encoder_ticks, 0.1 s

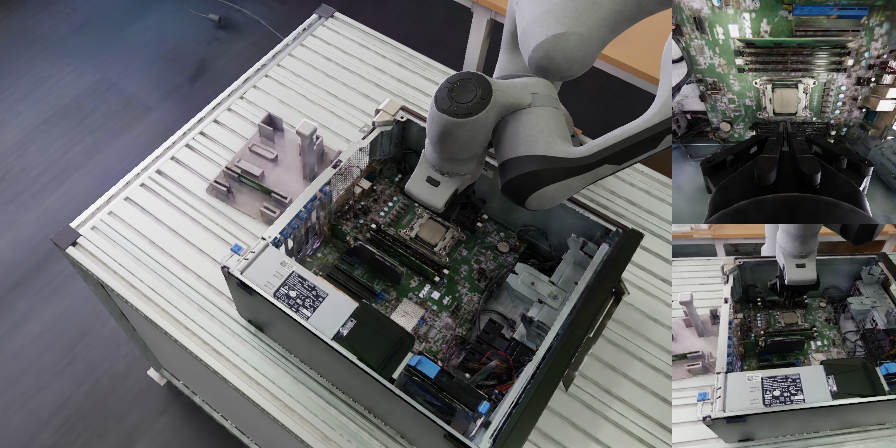R joints -30 -60 88 -175 77 113 -92, 190 96 65, -15 -8 -99, 45 -89 0, 4. Camera 615 535 950, -23 -47 -85, -90 43 0
1706,1366,3052,60,2925,3337,999,4

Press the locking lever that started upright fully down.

1736,1325,2950,67,2832,3280,1022,44
